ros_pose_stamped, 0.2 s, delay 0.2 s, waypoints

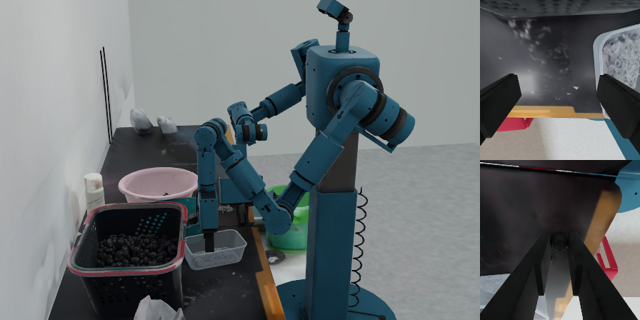R 338 130 36, -2 27 -96, -100 -8 0, 16. L 463 425 135, -1 1 -100, 1 -100 -1, 72. Camera 513 1777 863, -9 -93 -34, -99 10 0
right_pose: {position: {x: 0.3385, y: 0.1301, z: 0.0362}, orientation: {x: -0.727, y: 0.674, z: 0.098, w: 0.092}}
right_gripper: {position: 0.0160}
left_pose: {position: {x: 0.4635, y: 0.4253, z: 0.1348}, orientation: {x: -1.000, y: -0.007, z: 0.003, w: 0.003}}
left_gripper: {position: 0.0720}

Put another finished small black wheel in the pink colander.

right_pose: {position: {x: 0.3945, y: 0.0715, z: 0.0834}, orientation: {x: -0.729, y: 0.671, z: 0.097, w: 0.094}}
right_gripper: {position: 0.0000}
left_pose: {position: {x: 0.4634, y: 0.4254, z: 0.1345}, orientation: {x: -1.000, y: -0.008, z: 0.004, w: 0.003}}
